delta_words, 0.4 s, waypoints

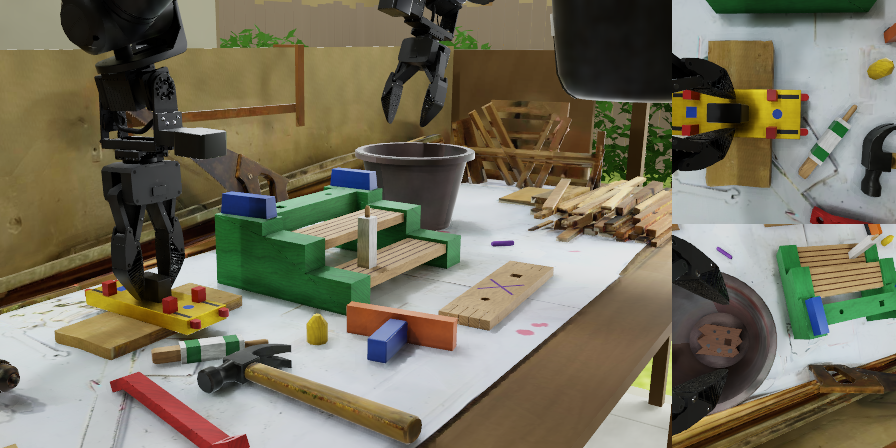R 131 153 1431, -26 94 -22, -65 0 76, 81. L -234 305 915, 4 100 -3, -57 0 -82, 38. Camera 351, 0 23 97, 100 0 0

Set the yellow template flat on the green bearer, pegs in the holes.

R right 0 tipaway 0 open 1 L up 1 away 1 tipaway 0 close 29
